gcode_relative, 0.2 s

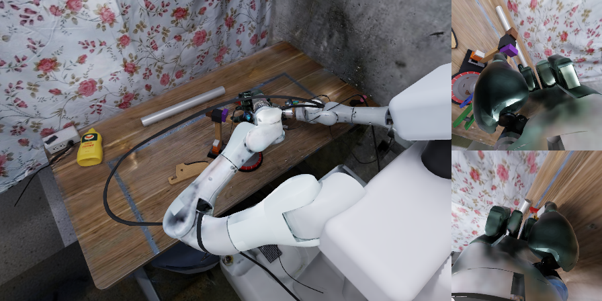R 631 -213 48, 84 -22 -49, -27 -96 -3, 45, tips 39 -130 245, 40 -189 246, 37 -138 147, 59 -137 142, 72 -143 123. L 491 37 267, 74 43 -51, 51 -86 2, 38, tips -35 147 232, -33 196 230, -9 153 138, 12 156 132, 27 165 118. Camera -57 482 1002, 47 -35 -81, -59 -80 0

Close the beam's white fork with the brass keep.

T1 G91 G1 X0.4 Y-0.5 Z11.7 A0.0 B0.0 C-0.1 S0.0
T2 G91 G1 X0.0 Y0.0 Z0.0 A0.0 B0.0 C0.0 S41.2
